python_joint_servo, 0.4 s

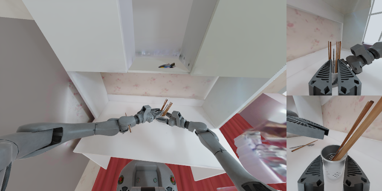R joints -60 -26 -3 -86 10 -1 45, 546 -132 56, 63 68 -37, 73 -68 0, 100. L joints 8 51 90 -108 -51 -8 10, 515 -115 159, 55 -79 -28, -82 -57 1, 22. Base. Camera 54 23 699, 78 1 -62, 0 -100 -1
right.servo_j([-1.040, -0.445, -0.047, -1.499, 0.169, -0.011, 0.777])
right.gripper.move(0.100)
left.servo_j([0.142, 0.896, 1.566, -1.880, -0.885, -0.146, 0.173])
left.gripper.move(0.022)
base.move(0.000, 0.000, 0.000)

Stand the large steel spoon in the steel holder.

right.gripper.move(0.095)
left.servo_j([0.144, 1.096, 1.580, -2.064, -0.889, -0.139, 0.176])
left.gripper.move(0.023)
